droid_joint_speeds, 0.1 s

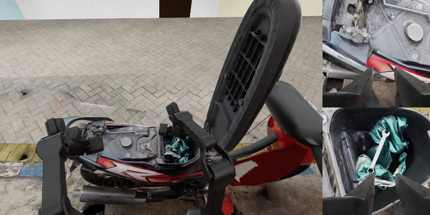R joints 15 107 82 -48 8 28, 401 -120 299, 30 -5 -95, -23 -97 -2, 23. L joints 25 74 69 -61 15 10, 282 290 406, 46 -8 -88, 15 -97 16, 24. Camera -79 -6 1041, 68 -4 -73, -5 -100 1

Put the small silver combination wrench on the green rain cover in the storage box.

[0.01, -0.18, -0.06, -0.04, -0.03, -0.17, 0.72, 0.00, 0.00, 0.00, 0.00, 0.00, 0.00, 0.72]
